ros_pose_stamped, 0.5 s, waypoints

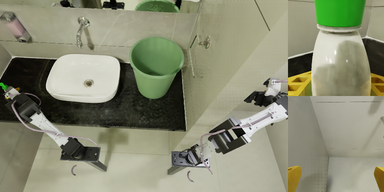R 279 -580 305, 84 3 -54, 3 -100 -2, 94. L 333 801 68, 57 82 -2, 82 -57 3, 44. Camera -172 -35 995, 50 0 -87, 5 -100 2
right_pose: {position: {x: 0.2788, y: -0.5798, z: 0.3051}, orientation: {x: -0.878, y: -0.007, z: -0.477, w: 0.015}}
right_gripper: {position: 0.0940}
left_pose: {position: {x: 0.3329, y: 0.8007, z: 0.0682}, orientation: {x: -0.627, y: -0.341, z: -0.624, w: 0.318}}
left_gripper: {position: 0.0441}

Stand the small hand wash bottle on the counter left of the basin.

left_pose: {position: {x: 0.3314, y: 0.8003, z: 0.0483}, orientation: {x: -0.639, y: -0.350, z: -0.608, w: 0.315}}
left_gripper: {position: 0.0407}
